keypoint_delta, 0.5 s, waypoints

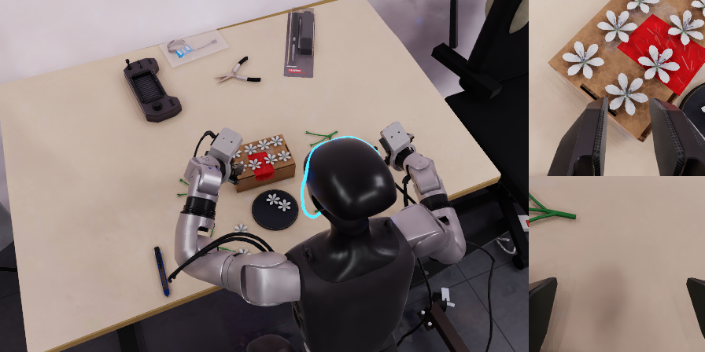R 286 1026 795, -45 40 80, 81 -20 55, 82. L -64 981 689, 38 71 59, 84 -1 -54, 27. Camera 1070, 0 83 56, 100 0 0

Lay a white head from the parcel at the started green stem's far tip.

R500500500 L506522509505500497493500504
